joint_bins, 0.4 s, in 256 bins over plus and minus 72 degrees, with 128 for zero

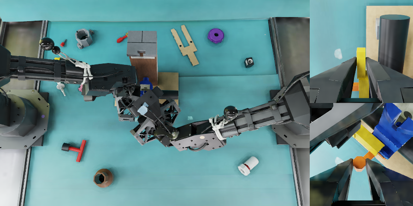R joints 12 25 9 -54 47 97, 8 44 70, 50 46 -73, 67 -75 -1, 13. L joints 7 15 13 180 -70 8, 39 97 66, -3 13 -99, 100 -4 -4, 9. Camera -158 -3 784, 26 2 -96, 0 -100 -2

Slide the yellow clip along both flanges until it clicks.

128 128 128 127 127 128 0 129 124 135 128 132 129 0
